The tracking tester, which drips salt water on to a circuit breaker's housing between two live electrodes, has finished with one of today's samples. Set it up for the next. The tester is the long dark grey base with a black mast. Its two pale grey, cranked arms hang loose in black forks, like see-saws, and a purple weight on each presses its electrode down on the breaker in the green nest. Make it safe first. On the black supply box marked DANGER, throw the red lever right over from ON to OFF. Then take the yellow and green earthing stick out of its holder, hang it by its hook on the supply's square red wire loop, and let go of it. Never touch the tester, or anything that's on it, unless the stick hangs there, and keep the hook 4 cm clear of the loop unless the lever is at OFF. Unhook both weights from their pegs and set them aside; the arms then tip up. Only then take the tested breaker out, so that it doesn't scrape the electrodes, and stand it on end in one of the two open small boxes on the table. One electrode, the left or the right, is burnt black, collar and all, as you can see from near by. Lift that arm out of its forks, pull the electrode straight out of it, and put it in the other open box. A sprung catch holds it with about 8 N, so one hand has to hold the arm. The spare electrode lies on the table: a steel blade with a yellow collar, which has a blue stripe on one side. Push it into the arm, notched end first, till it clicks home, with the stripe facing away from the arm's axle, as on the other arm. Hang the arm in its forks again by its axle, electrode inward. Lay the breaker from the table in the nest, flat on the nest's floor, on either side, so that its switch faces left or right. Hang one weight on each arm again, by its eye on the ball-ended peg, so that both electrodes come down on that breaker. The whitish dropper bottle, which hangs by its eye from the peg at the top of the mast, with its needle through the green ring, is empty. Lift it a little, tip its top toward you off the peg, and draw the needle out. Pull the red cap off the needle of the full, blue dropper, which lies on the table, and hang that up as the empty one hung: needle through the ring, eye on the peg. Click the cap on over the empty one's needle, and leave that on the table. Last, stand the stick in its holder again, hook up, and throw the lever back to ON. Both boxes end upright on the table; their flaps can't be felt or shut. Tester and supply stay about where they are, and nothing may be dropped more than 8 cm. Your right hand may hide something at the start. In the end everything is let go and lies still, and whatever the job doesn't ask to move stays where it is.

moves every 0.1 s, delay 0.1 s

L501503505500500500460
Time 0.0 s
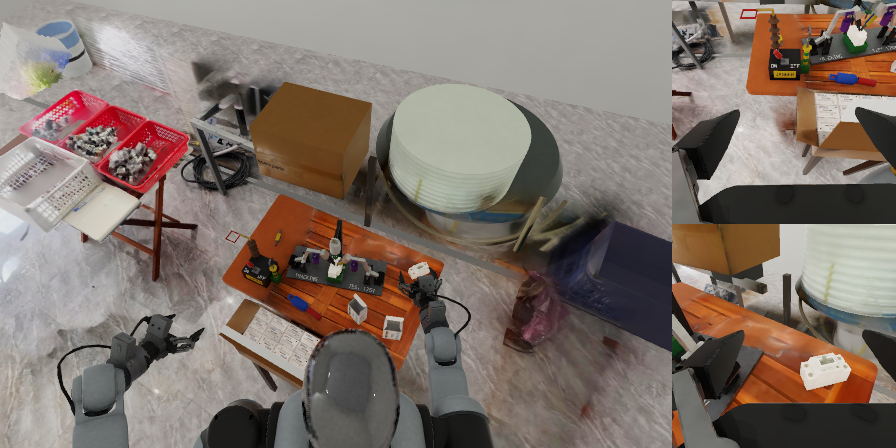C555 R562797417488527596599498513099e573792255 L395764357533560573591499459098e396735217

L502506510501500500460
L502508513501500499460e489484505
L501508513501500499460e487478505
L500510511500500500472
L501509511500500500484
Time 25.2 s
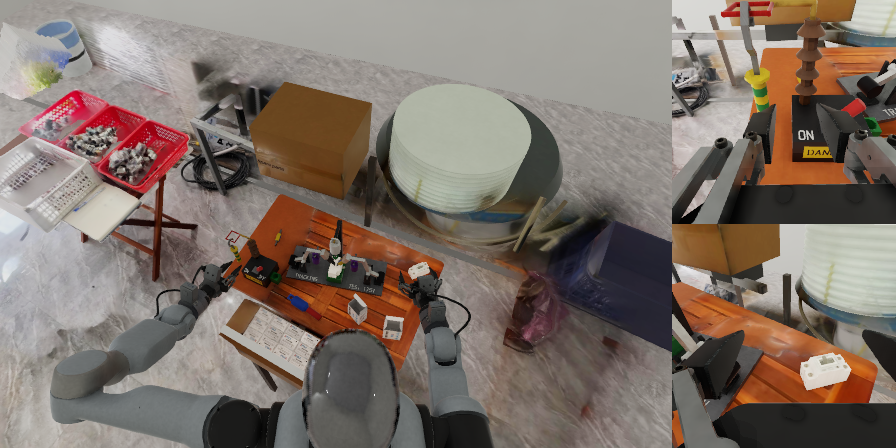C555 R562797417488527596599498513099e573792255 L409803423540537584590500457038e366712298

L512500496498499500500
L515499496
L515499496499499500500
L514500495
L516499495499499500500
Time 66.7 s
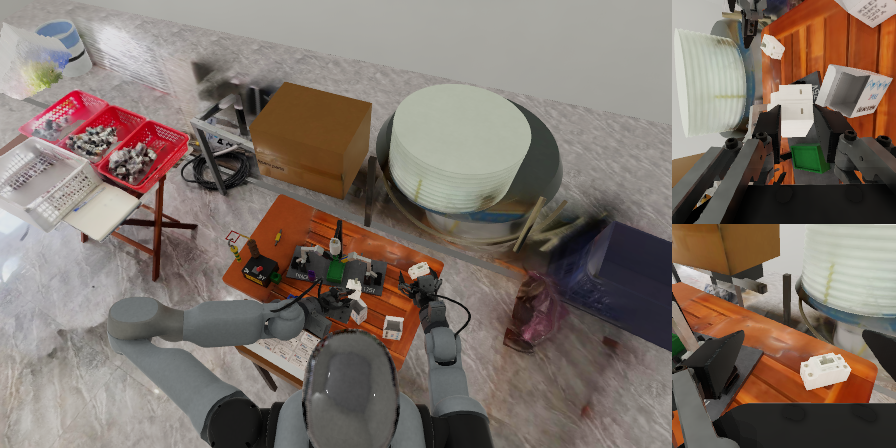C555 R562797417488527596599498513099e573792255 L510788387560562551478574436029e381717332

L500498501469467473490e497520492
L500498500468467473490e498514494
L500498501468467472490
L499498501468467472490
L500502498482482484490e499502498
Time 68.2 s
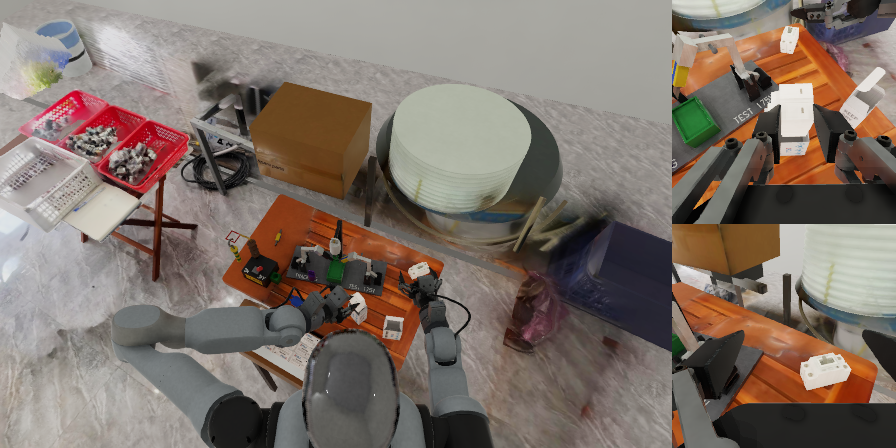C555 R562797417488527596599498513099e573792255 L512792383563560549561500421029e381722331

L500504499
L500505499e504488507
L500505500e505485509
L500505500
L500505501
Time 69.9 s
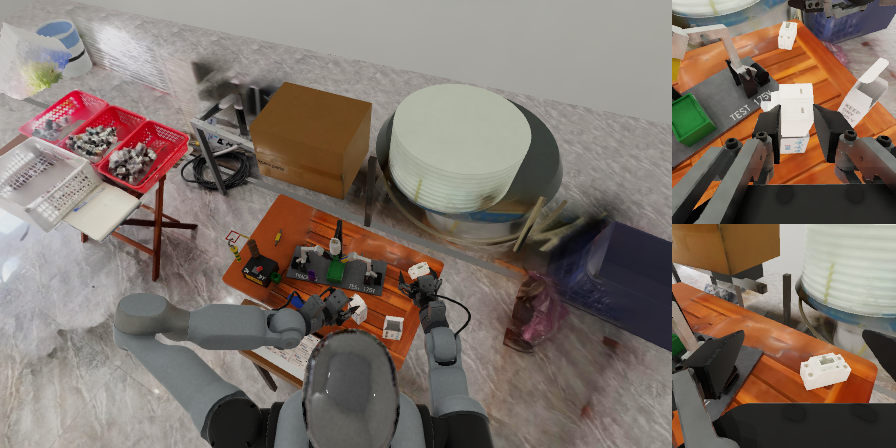C555 R562797417488527596599498513099e573792255 L512795383564560549560500420029e384716335

L499504499
L500503500
L500504501
L498505500
L497504498e501494501
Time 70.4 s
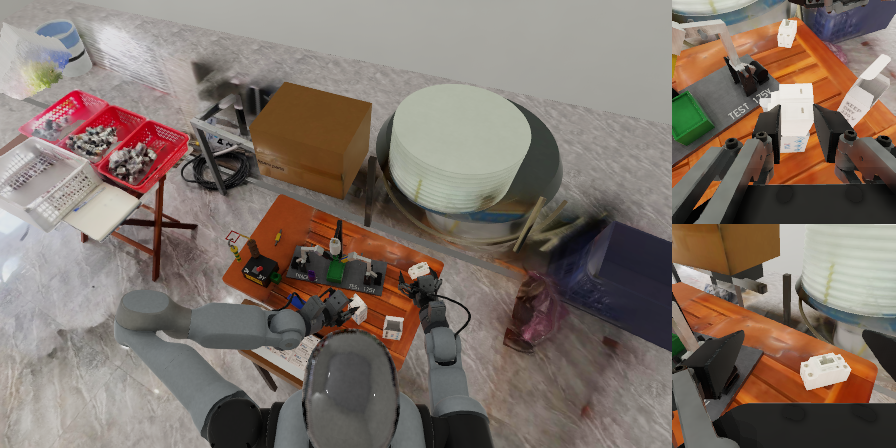C555 R562797417488527596599498513099e573792255 L512797383564559548560500420029e385714337

L498504498e502493502
L499504499
L501504501498500502490
L502504502497500503490
L503501503498501503490
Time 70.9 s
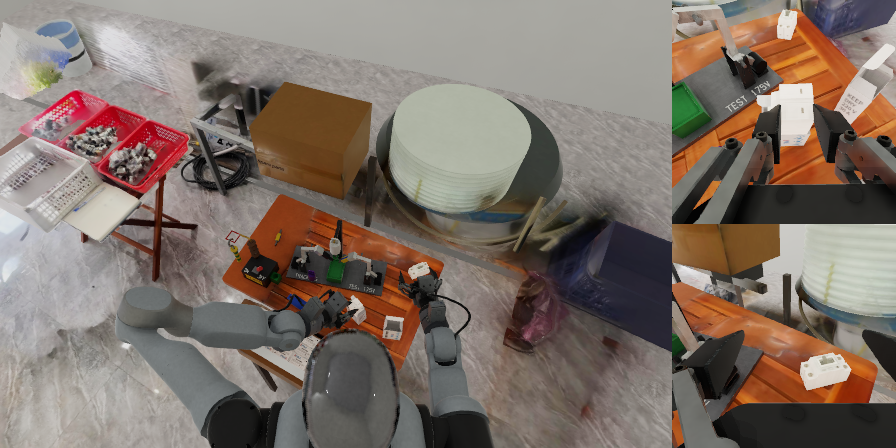C555 R562797417488527596599498513099e573792255 L511800382563561547560499420029e386713338

L502502503498500503490
L503502503498500503490
L503502503498500504490
L502503503498500504490
L503503503498500504490
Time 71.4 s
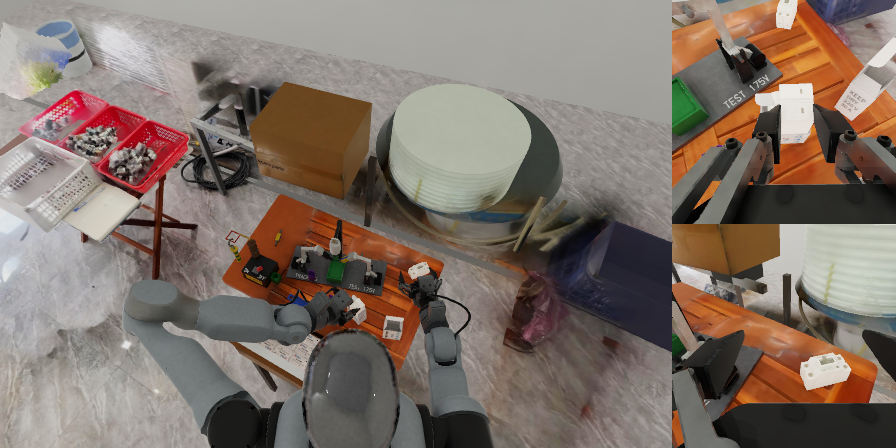C555 R562797417488527596599498513099e573792255 L513801383559568544560499420029e390711342

L502504502497500504490
L502501502
L501502502
L501504500
L500506500
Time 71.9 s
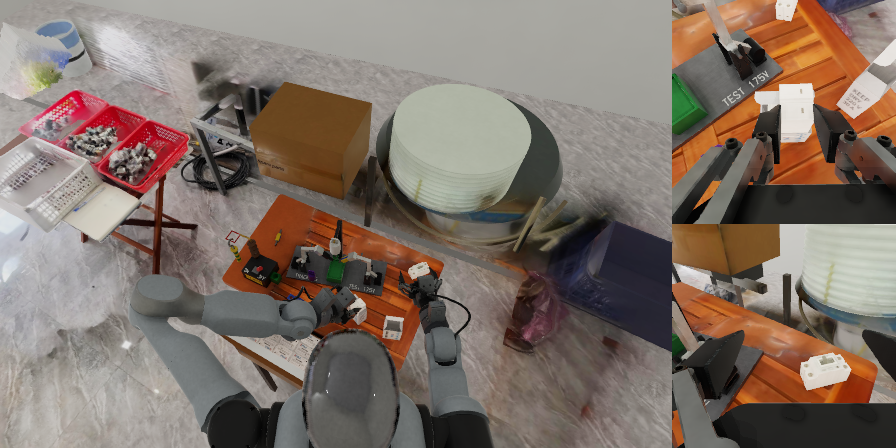C555 R562797417488527596599498513099e573792255 L514803384556571542560499420029e392710345

L500506500
L500505499
L501505498
L500506499
L500506499
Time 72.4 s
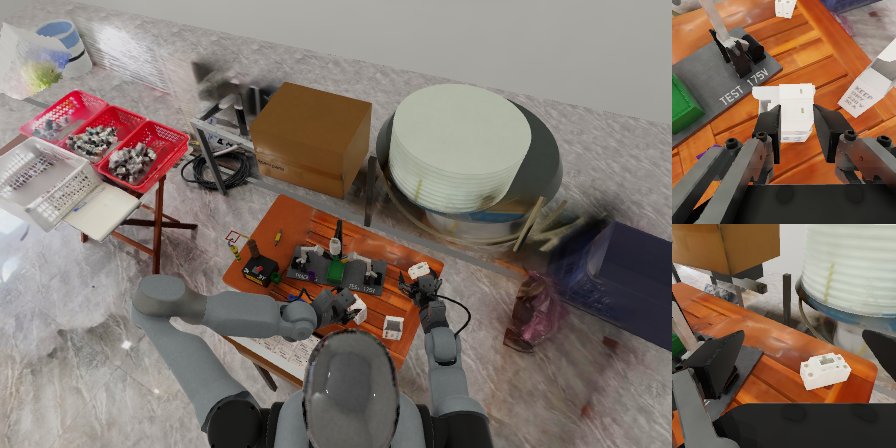C555 R562797417488527596599498513099e573792255 L514805384556571542560499420029e393711345

L500506500
L500505499
L500505499e504498503
L500505499e504497504
L500505500
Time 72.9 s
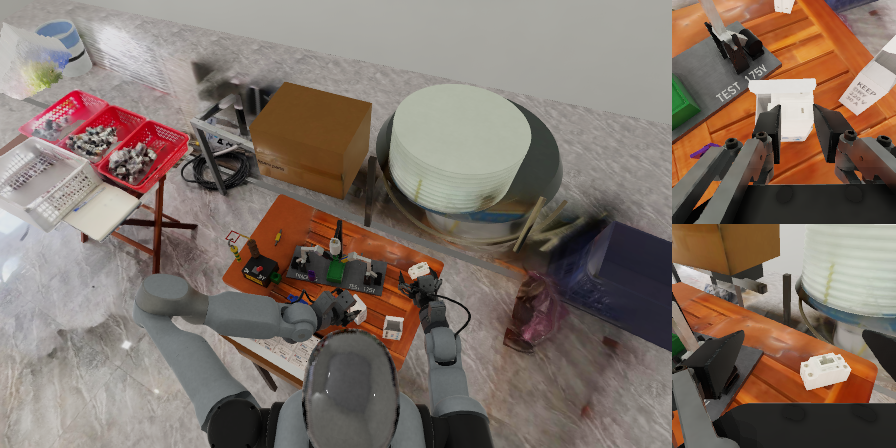C555 R562797417488527596599498513099e573792255 L514807384556571542560499420029e394712346

L499505501
L500504500
L500505499
L501505498
L500506499
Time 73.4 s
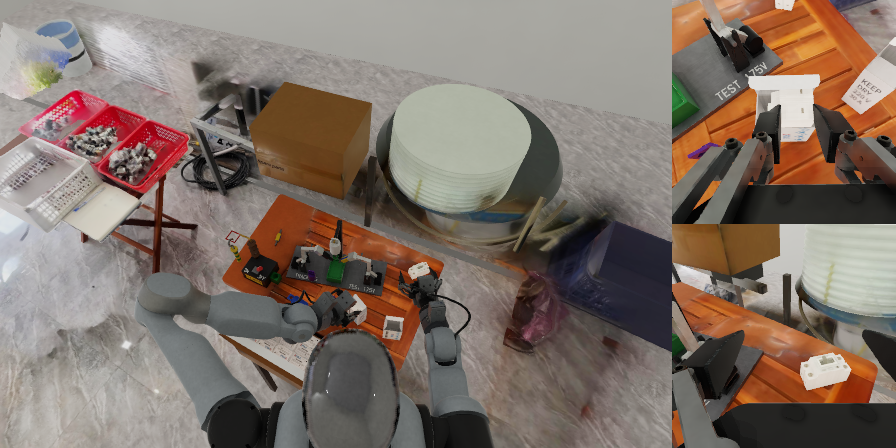C555 R562797417488527596599498513099e573792255 L514809384556571542560499420029e395712347

L500507499
L500505500
L500503499e504496503
Le503496503
hold
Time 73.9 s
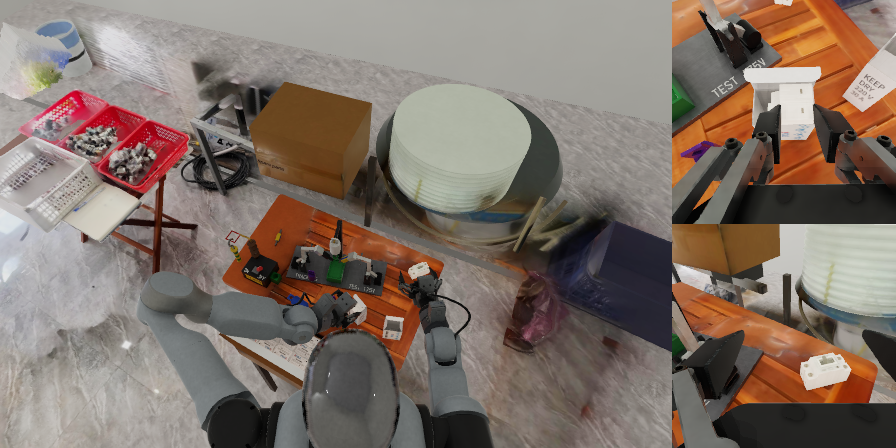C555 R562797417488527596599498513099e573792255 L514811384556571542560499420029e396712348

hold
hold
L500500500500500501514
L500500500500500501514
L500500500500500500512
hold
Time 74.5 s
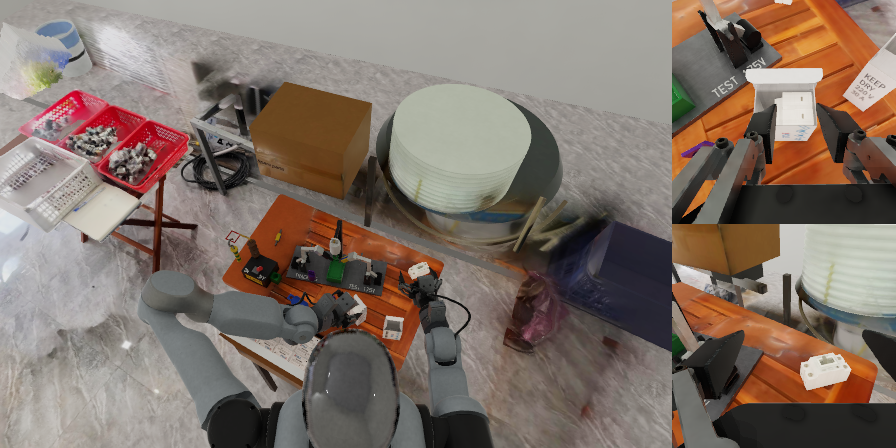C555 R562797417488527596599498513099e573792255 L514811384556571542560500420039e396712348

hold
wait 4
L497492497
L494484495
L492479494
L492479493
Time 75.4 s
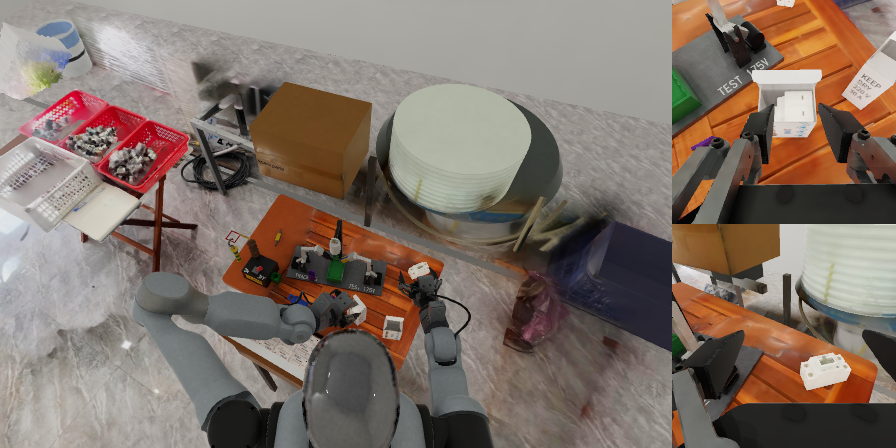C555 R562797417488527596599498513099e573792255 L512808383556572542561500421041e394710346

L491484499500500501488
L492490504499500501488
L491492508499500501491
L490493510
L489493511500499502500
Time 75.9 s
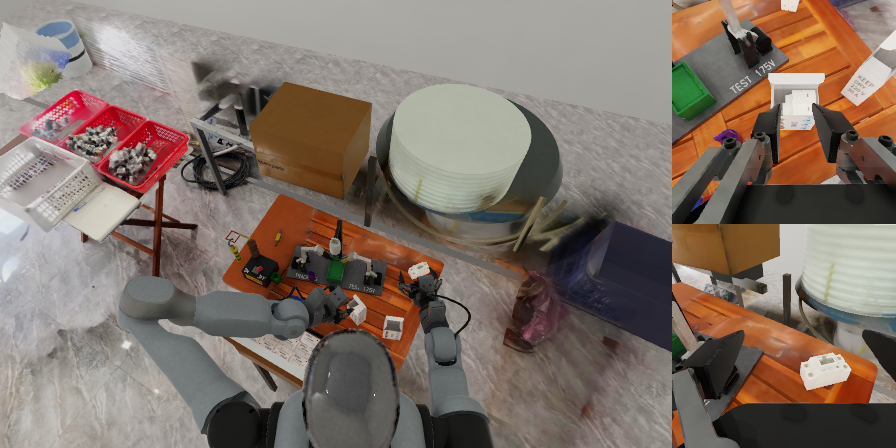C555 R562797417488527596599498513099e573792255 L508802383555573541561499420030e389705341

L489493511
L490492511
L491494509500499501500
L491495509
L491494510500499502500
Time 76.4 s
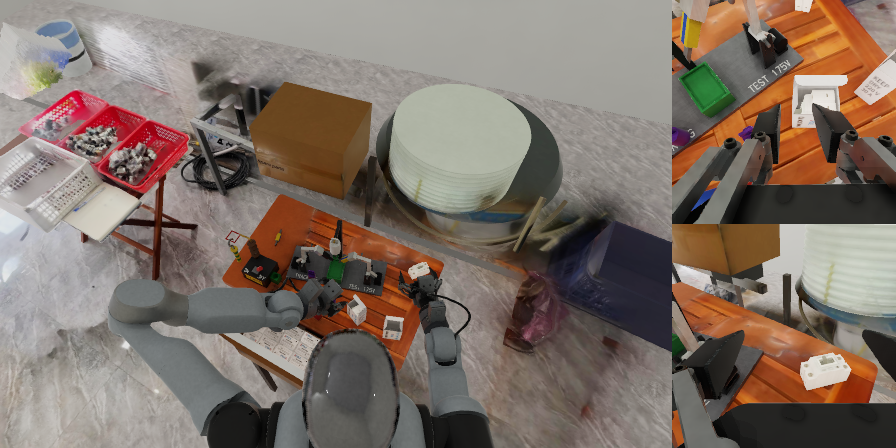C555 R562797417488527596599498513099e573792255 L503799388553574541562500421030e386702338

L489494512
L490493512500499501500
L489494512499498502500
L489494512
L490493511500499501500
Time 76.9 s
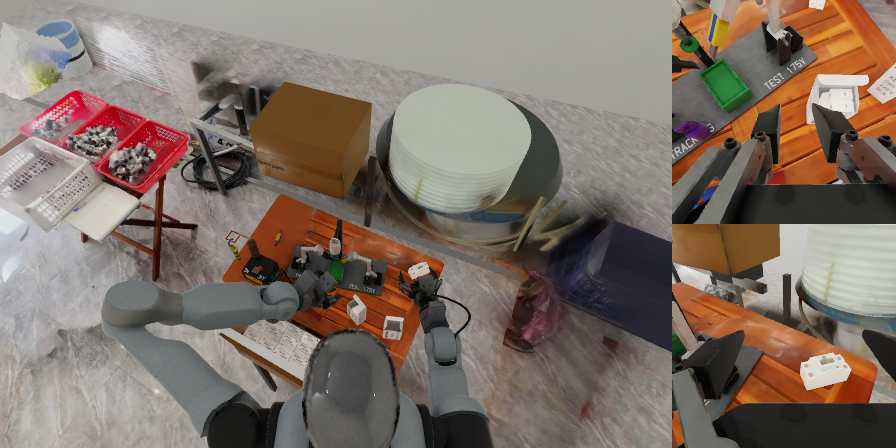C555 R562797417488527596599498513099e573792255 L497796393550576541563500422030e385700335

L490495510
L491495510500499502500
L490496511
L490495512499499502500
L489495513
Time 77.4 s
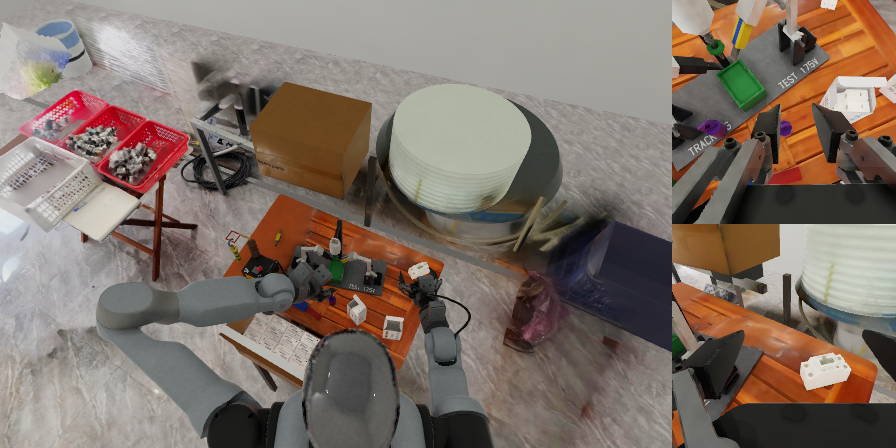C555 R562797417488527596599498513099e573792255 L493794397548577541564501423030e384698333

L490494514500498501500
L489495513
L490494512500498502500e503488500
L491495511e504486501
L492495511500499502500
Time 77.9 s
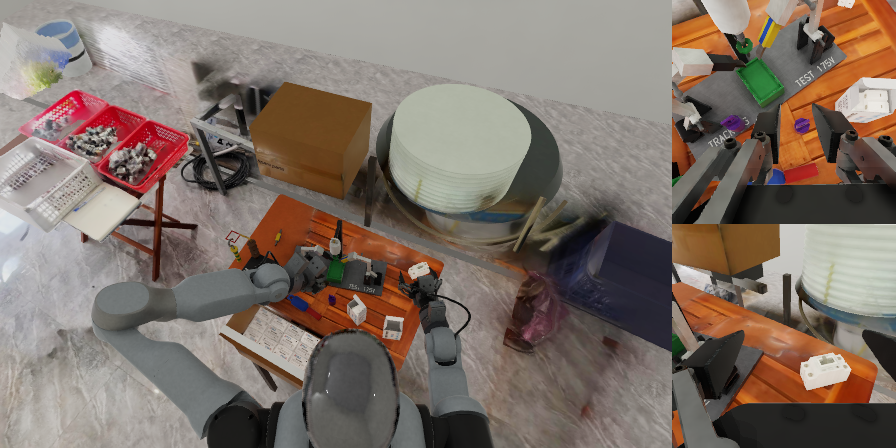C555 R562797417488527596599498513099e573792255 L488792403545579542566502425030e384695332

L490498511
L490497512500499502500
L490497512499498502500e505489502
L491496512e506486502
L490495514500499502500
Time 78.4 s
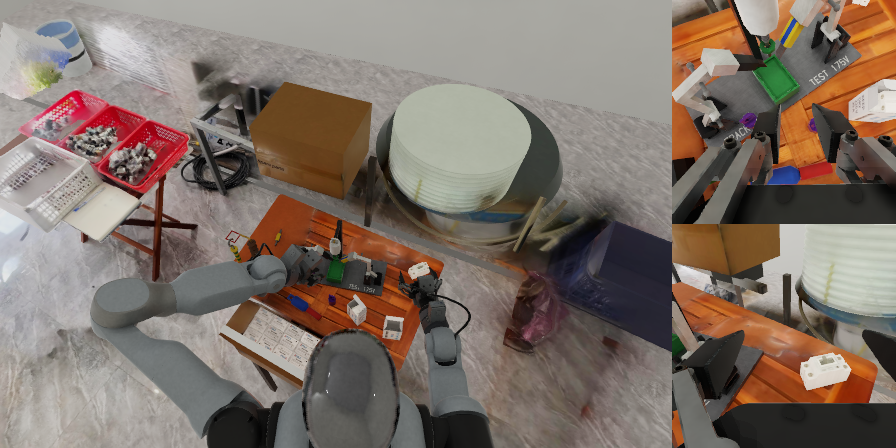C555 R562797417488527596599498513099e573792255 L484790408543580541568502426030e385691332

L489497513500498502500
L492497511
L492498510499499502500
L490498512499498502500e509486504
L491497513500498502500e510484504
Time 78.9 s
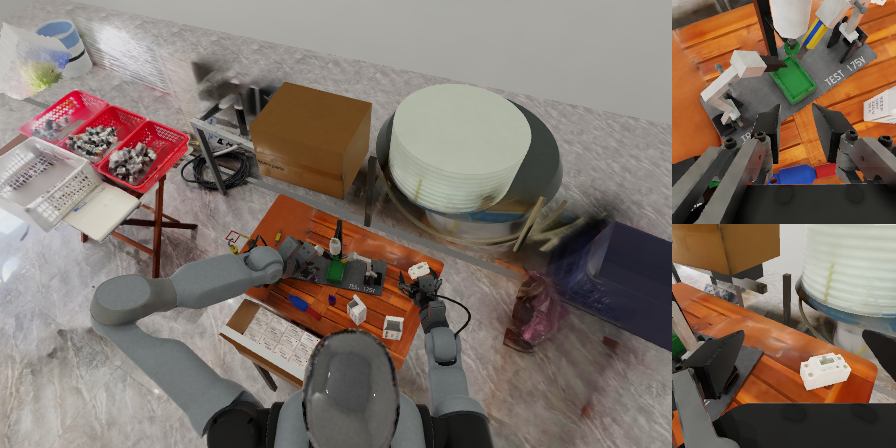C555 R562797417488527596599498513099e573792255 L479789413540582542569503428030e386688333

L489497514500498502500
L491498513500498502500
L490498513
L490498512500498502500e509488504
L491498511e510486504
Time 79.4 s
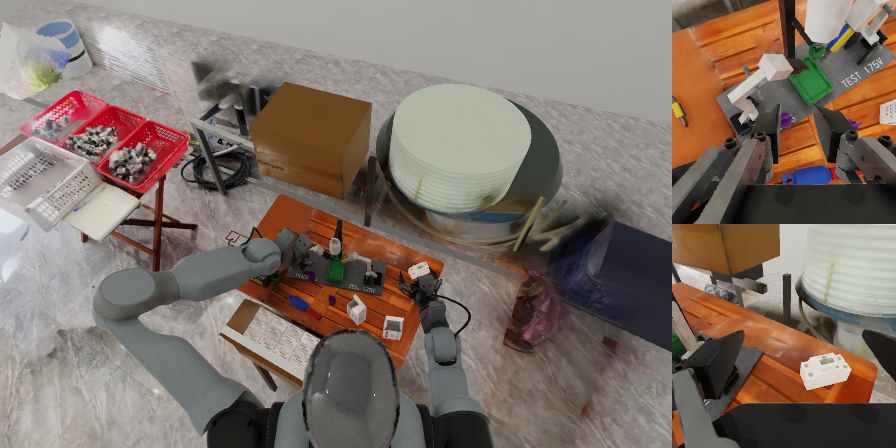C555 R562797417488527596599498513099e573792255 L474788419536583542572504430030e389684334

L492498512500498502500
L491500513
L490500513499498502500
L490501512499497502500e510491505
L491501513e511489506
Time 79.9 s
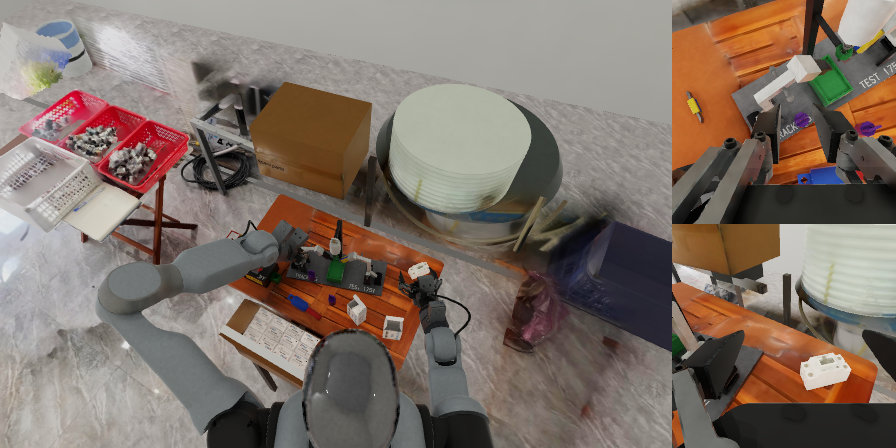C555 R562797417488527596599498513099e573792255 L470788425533584543574505433030e392680336

L490500513500498502500
L489499514500497502500
L492499512
L492501511500498501500
L491503511499497502500e512492507
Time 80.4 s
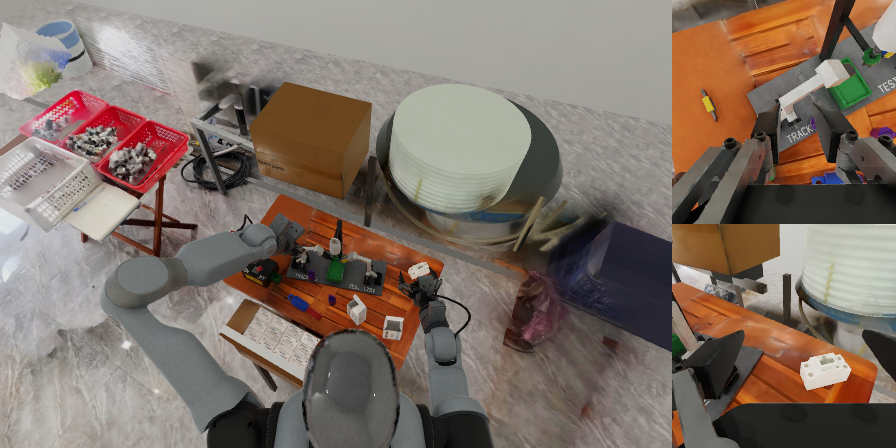C555 R562797417488527596599498513099e573792255 L466788431530585544576506436030e396678338

L491503512499497502500e514491508
L491501514500498502500
L490501514500497501500
L491503512500497501500
L491504512500497502500e511496507
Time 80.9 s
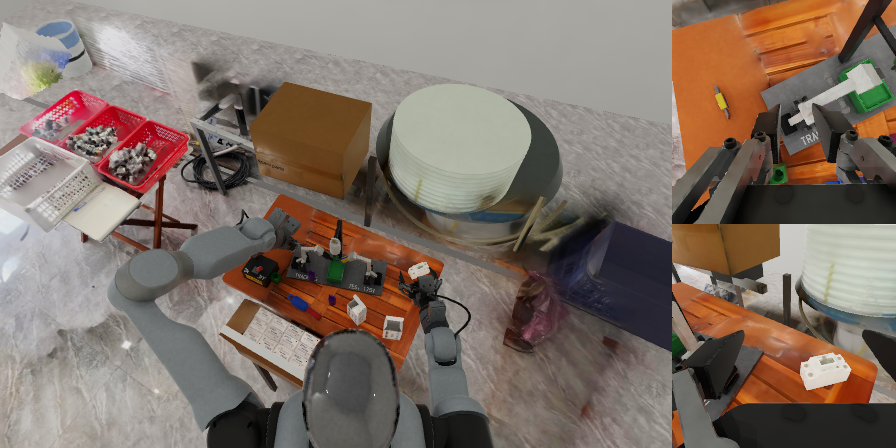C555 R562797417488527596599498513099e573792255 L462789436526586544579507439030e400677341

L492503510499497502500e513494507
L492502511500498502500
L491503513500497501500
L491506512500497501500
L491507511500497501500
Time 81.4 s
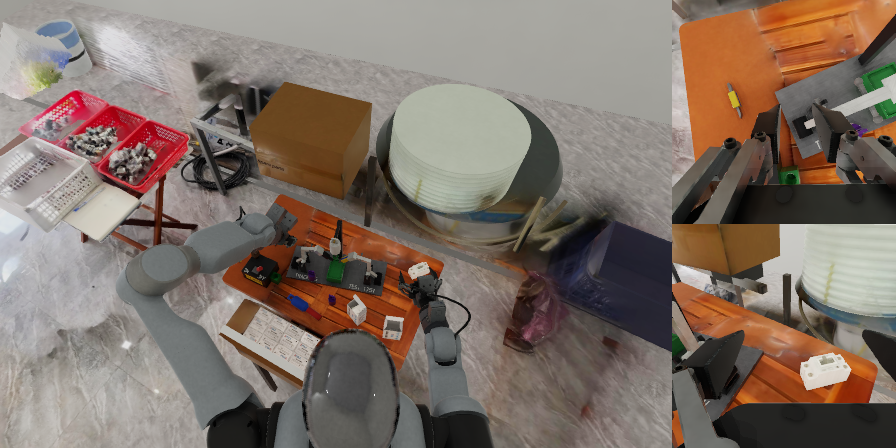C555 R562797417488527596599498513099e573792255 L458791442522586545582509443030e404676344

L492506511500496502500e512498508
L492506512500496502500e514498508
L491504513500497502500
L490504511500497501500
L492507509499497501500
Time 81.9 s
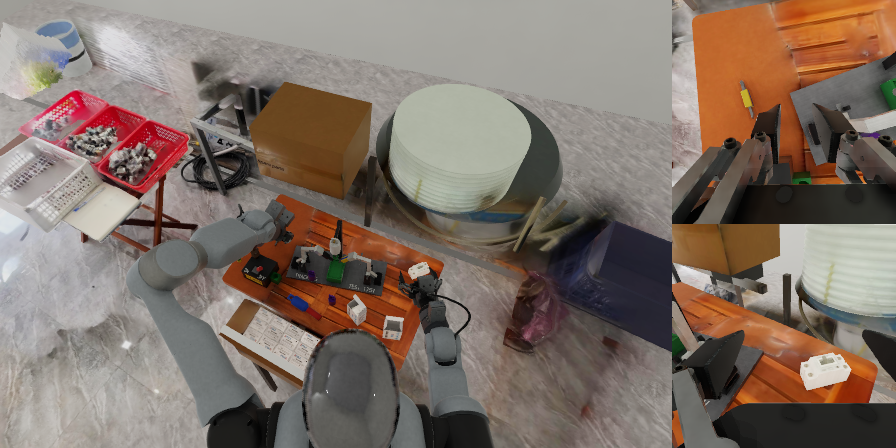C555 R562797417488527596599498513099e573792255 L453794448518587546585510448030e408677348

L493508509499497501500
L493509510500496501500
L493508510500496501500e511502508
L494508510500497501500e513502508
L492508510500497502500
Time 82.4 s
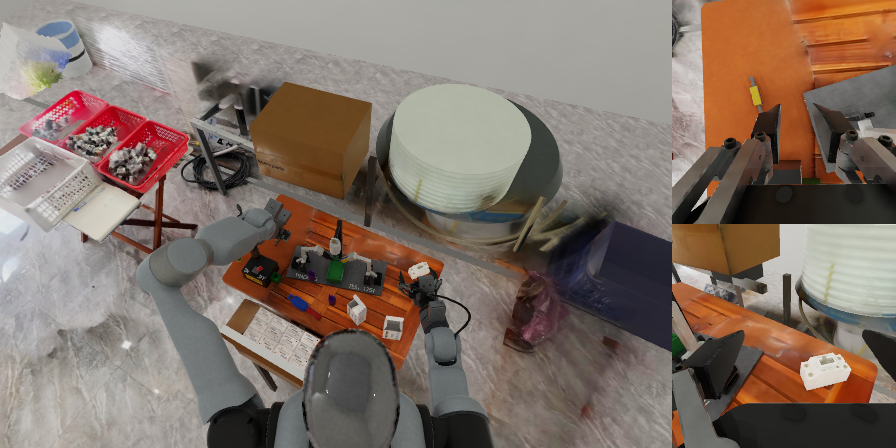C555 R562797417488527596599498513099e573792255 L450798452514588546588511454030e411680351

L491509509500496502500
L493508508500496501500
L494508508500497501500
L493510508500497501500
L494511507500496501500
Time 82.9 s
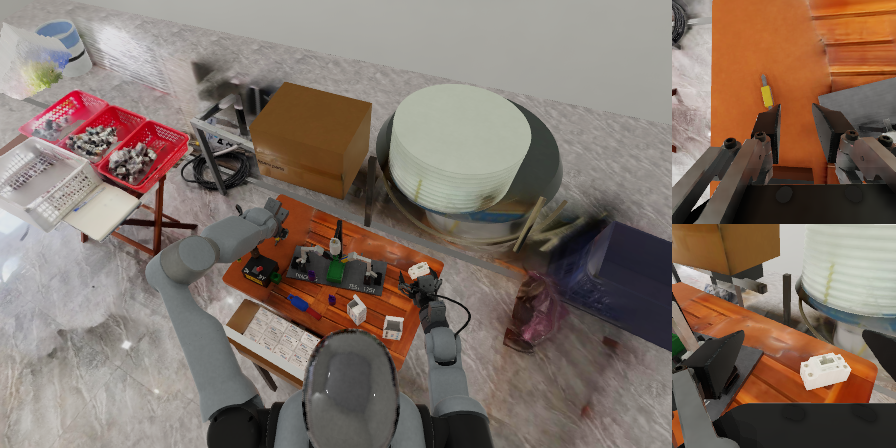C555 R562797417488527596599498513099e573792255 L446803456510588547590512459030e414683354

L493511507500496501500
L495510508500496501500e510506507
L494510508501496501500e511506507
L493510508501497502500
L492511506500497502500
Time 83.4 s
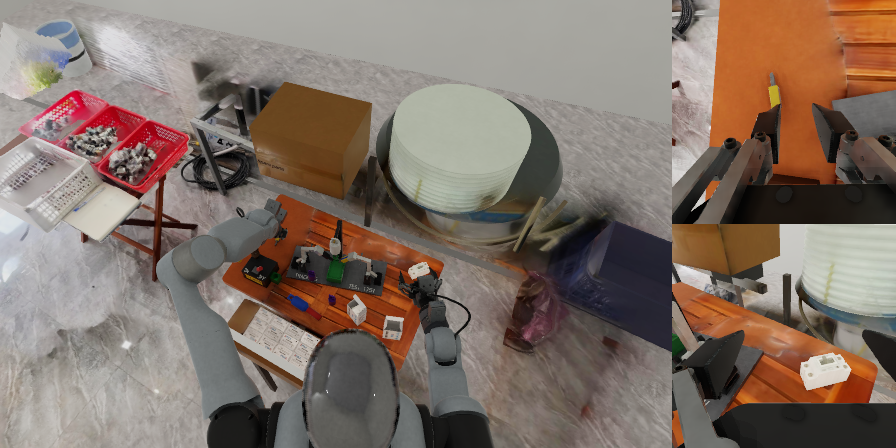C555 R562797417488527596599498513099e573792255 L444808459506588548593513465030e417687357

L495510505500497501500
L496509504500497501500
L497508504500497501500
L498506504
L498506503500498500500
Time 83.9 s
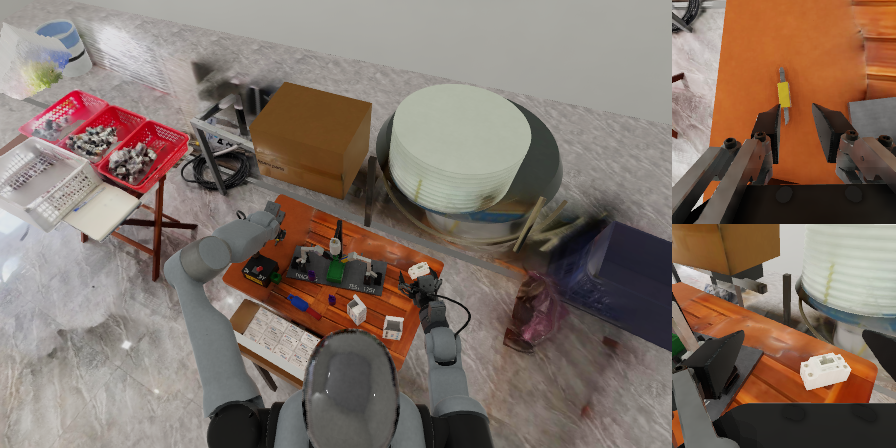C555 R562797417488527596599498513099e573792255 L441813461502588548594514470030e419691359

L498506503
L499505502500498501500
L499504502
L500504502
L499504502500499500500
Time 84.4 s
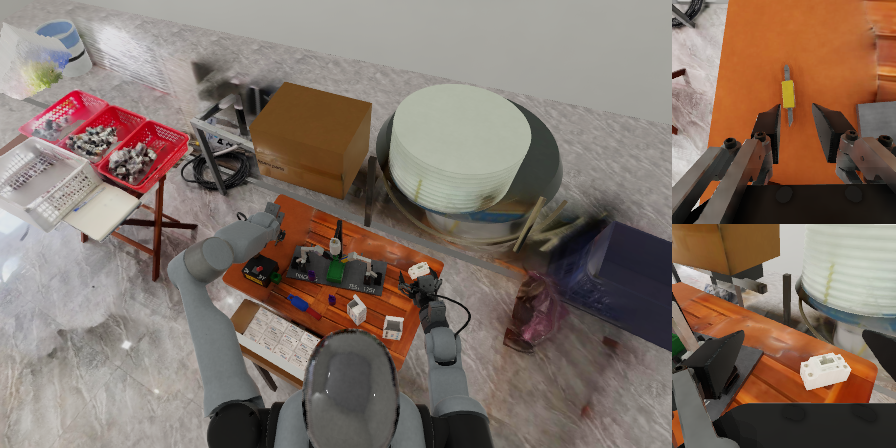C555 R562797417488527596599498513099e573792255 L439816462500588548595515473030e420694360

L499504503
L500504503500499500500
L500504502500498500500
L501504502
L500504502500499501500
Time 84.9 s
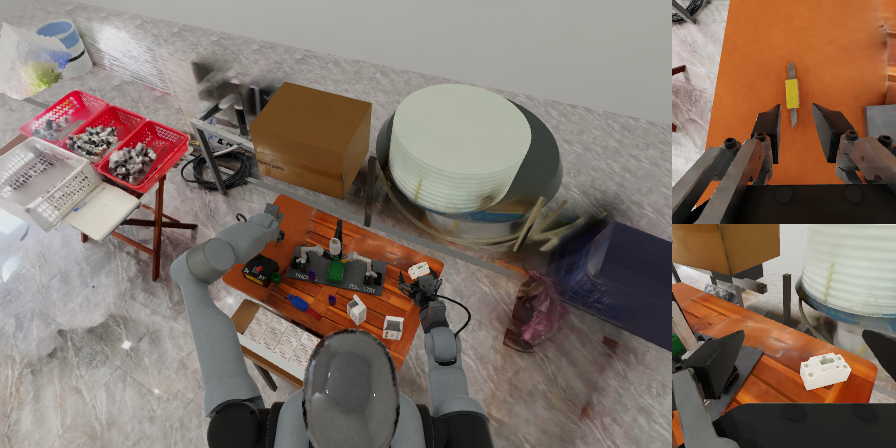C555 R562797417488527596599498513099e573792255 L438819463499588548596515475030e420696361

L499503502
L499503502500499501500
L499504502
L501503501
hold
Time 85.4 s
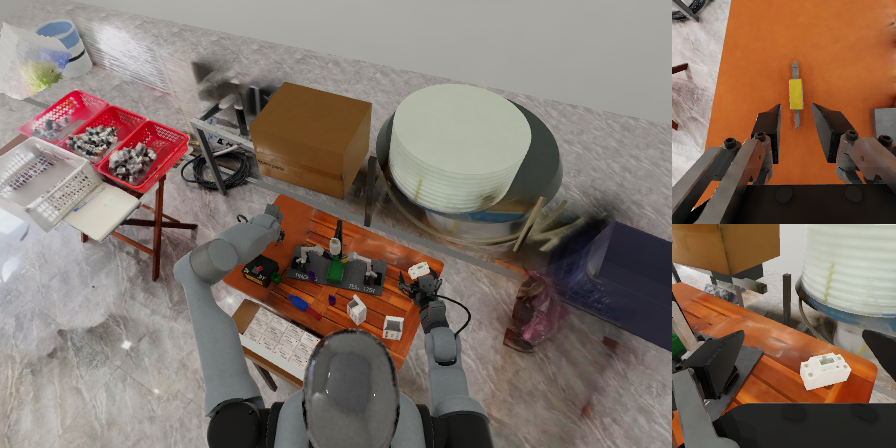C555 R562797417488527596599498513099e573792255 L437821463497588548596516476030e421698361

hold
hold
hold
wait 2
L500503501
L500507503
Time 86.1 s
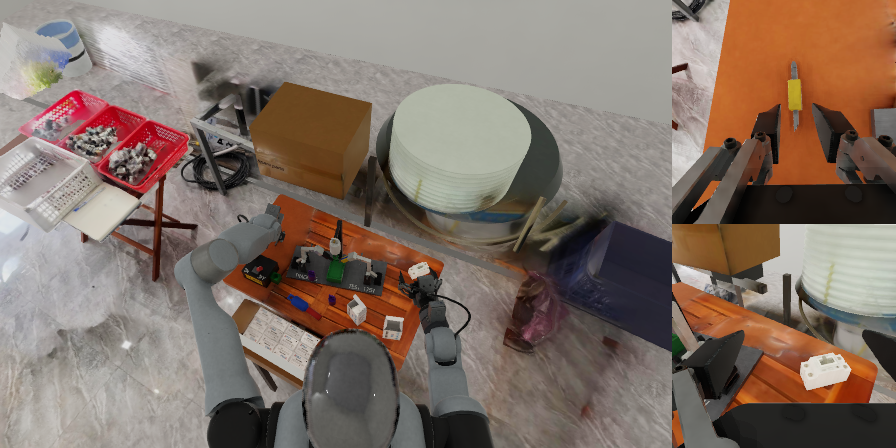C555 R562797417488527596599498513099e573792255 L437821464497588548596516476030e422699362

L500509503
L500508502
L500506503501500499500
L501506503
L501507502
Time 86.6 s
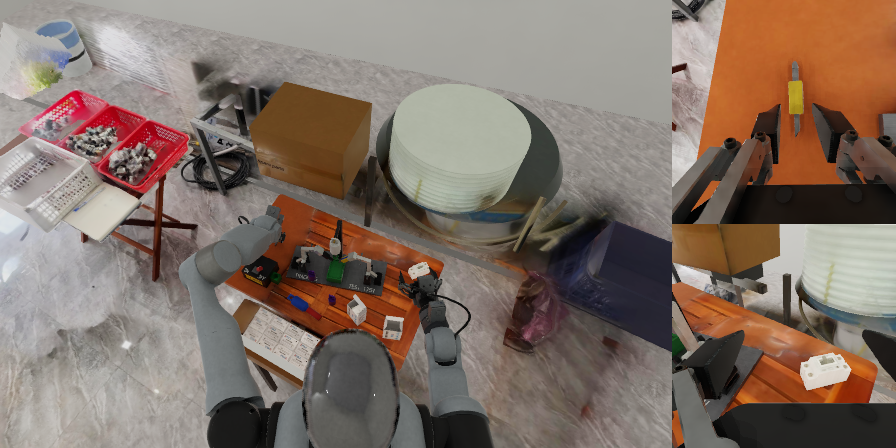C555 R562797417488527596599498513099e573792255 L437824465497588548596516477030e423702362

L501506502
L501504502
L501504503
L501504503
L501504502
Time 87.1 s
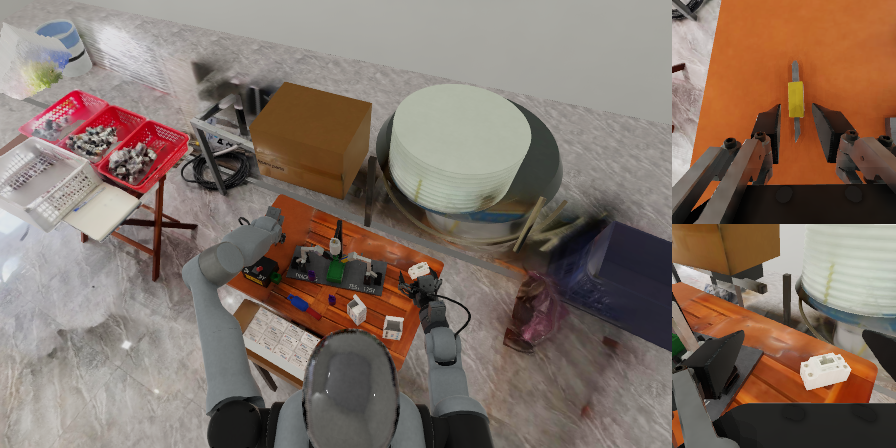C555 R562797417488527596599498513099e573792255 L437827466497588548596516477030e424704363

L500504502
L501505503
L501505503
L501504502
L500503502
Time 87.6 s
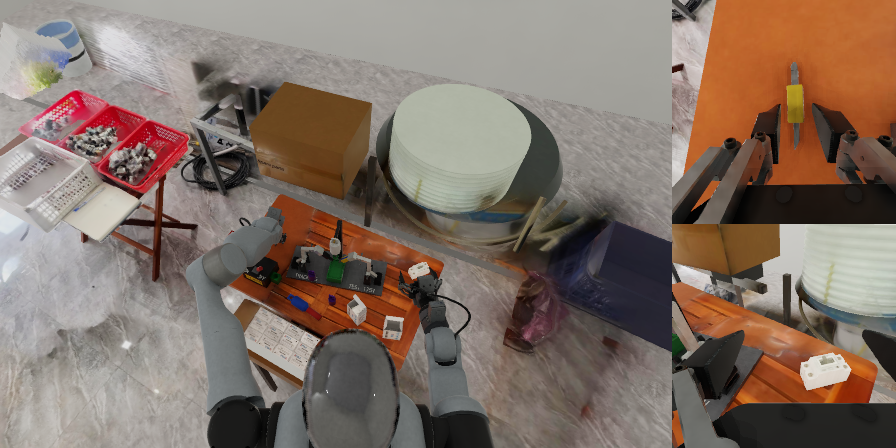C555 R562797417488527596599498513099e573792255 L437829467497588548596515477030e425707364

L500503501
L500503500
L501502500
L501501500500500500470
L501500500500500500470
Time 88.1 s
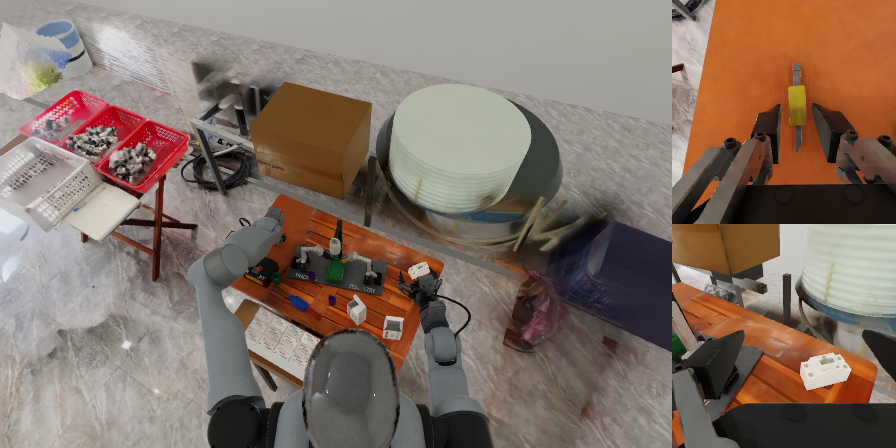C555 R562797417488527596599498513099e573792255 L437830468497588548596516477025e425708364

L501500500500500500480
L500500499500500500486
L500500499500500500486
L500500499500500500486
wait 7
L503481493501499500490
L507462486502498500490
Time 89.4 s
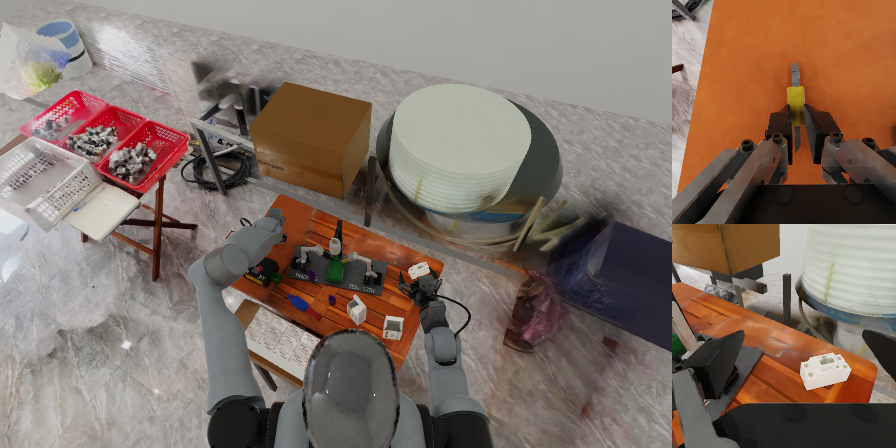C555 R562797417488527596599498513099e573792255 L437829467497587548596516477014e425706363

L517457475504497499490
L524466462505496499490
L526477450503497499490
L525477449503497499490e478475482
L518484464e483486487
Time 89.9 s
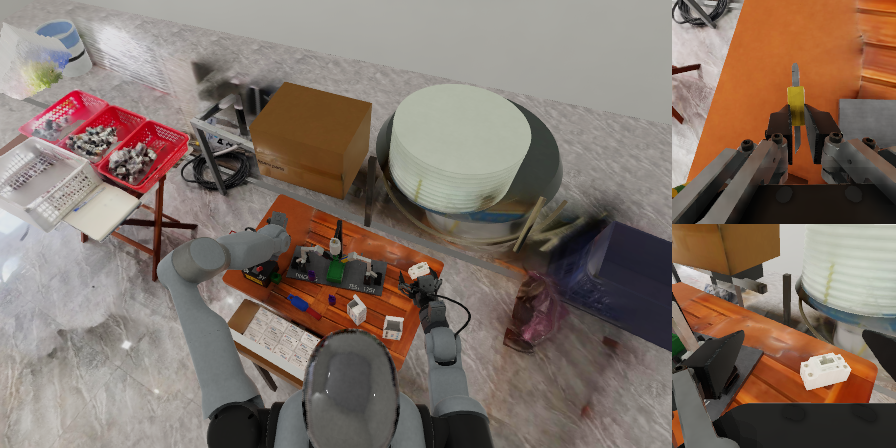C555 R562797417488527596599498513099e573792255 L444810453492583556598518487014e416688357

L514493477500499499490
L507495485
L505493487501499499490
L505493487502499499490
L505494487
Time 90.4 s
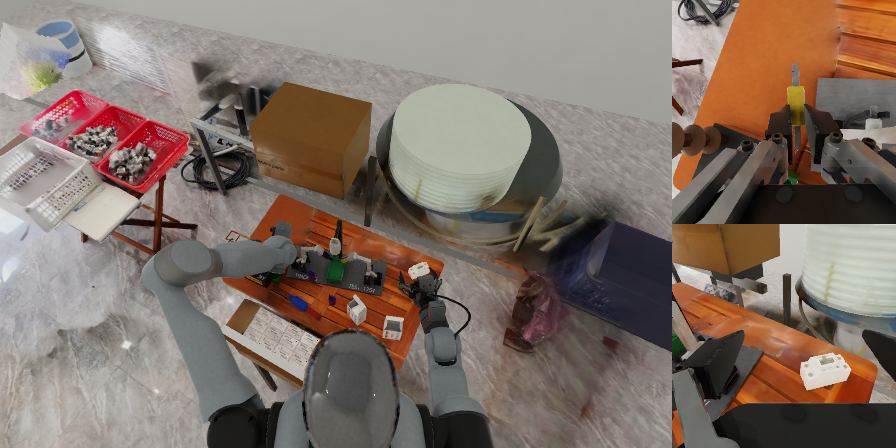C555 R562797417488527596599498513099e573792255 L448805442492581557598517491014e411683352

L506495486501499500490
L504495490
L505496489
L504495489501499500490
L505494487
